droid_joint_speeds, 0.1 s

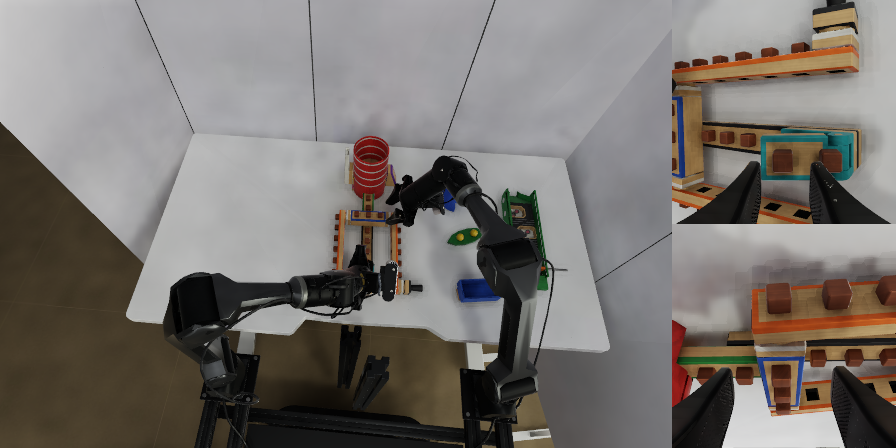R joints 18 124 -104 31 67 98, 418 -63 76, -1 50 -86, -100 -1 0, 54. L joints -66 91 -57 41 38 1, 226 -3 101, 50 -28 -82, -85 0 -53, 26. Camera -149 49 993, 49 3 -87, 7 -100 1

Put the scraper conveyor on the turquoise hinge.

[0.00, 0.00, 0.00, 0.00, 0.00, 0.00, 0.44, 0.01, 0.01, 0.00, 0.00, -0.03, -0.01, 0.73]
